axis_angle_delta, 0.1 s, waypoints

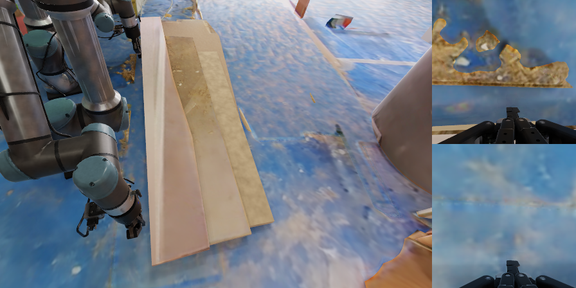R 110 -608 46, 13 -5 -99, 32 95 0, 0. L 413 295 41, 13 -4 -99, 32 95 0, 0. Camera 127 -884 755, 39 49 -78, 86 -50 11

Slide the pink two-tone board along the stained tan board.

right position: 0.5 -0.1 -0.7; rotation: 0.90 0.43 0.01 0.5; gripper: 0.0
left position: 0.0 0.0 0.1; rotation: -0.06 -0.99 -0.12 0.2; gripper: 0.0
